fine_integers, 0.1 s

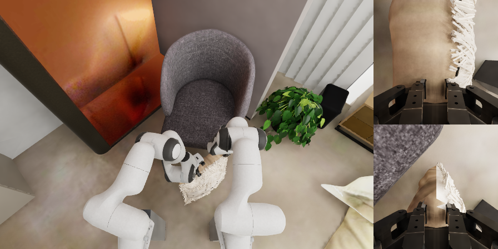R 497 -264 441, -16 -3 -99, -80 -59 15, 22. L 360 -74 450, 0 -25 -97, -79 -59 15, 22. Camera -82 -36 1961, 48 2 -88, 1 -100 -2
49720,-26446,44059,27013,-13734,-1964,2202,36020,-7399,44955,26097,-12853,1666,2199

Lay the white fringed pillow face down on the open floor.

48532,-23703,44046,26560,-14702,-2030,0,36364,-3495,44853,25586,-13843,1624,0
